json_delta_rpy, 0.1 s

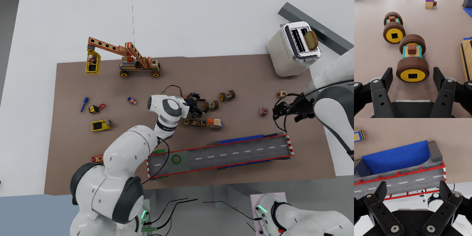R 450 -319 276, -25 4 -97, -15 -99 0, 87. L 599 -44 28, 7 -86 -50, -100 -6 -4, 68. Camera 324 140 934, 23 -2 -97, -5 -100 1

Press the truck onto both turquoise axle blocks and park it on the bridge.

{"right": {"position": {"x": 1.4, "y": 6.7, "z": -3.9}, "grip": 1.00}, "left": {"position": {"x": -0.2, "y": 0.1, "z": 4.5}, "grip": 0.78}}
